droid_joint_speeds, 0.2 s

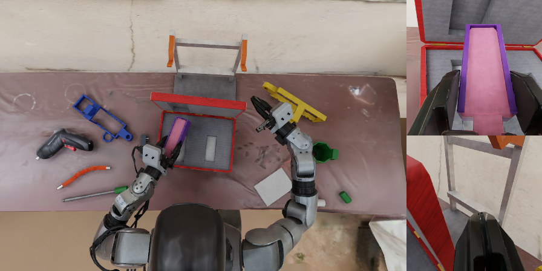R joints -35 -47 -5 -3 42 26 39, 379 -149 223, 73 67 -12, 68 -74 2, 0. L joints 0 39 -4 -51 -60 38 22, 264 85 138, 85 -42 -31, -35 -90 24, 44. Camera 158 2 860, 17 -1 -98, 4 -100 2

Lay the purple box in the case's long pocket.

[-0.01, -0.01, 0.02, 0.03, -0.02, -0.04, 0.02, 1.00, -0.21, -0.25, -0.45, -0.09, 0.27, 0.26, 0.71, 1.00]
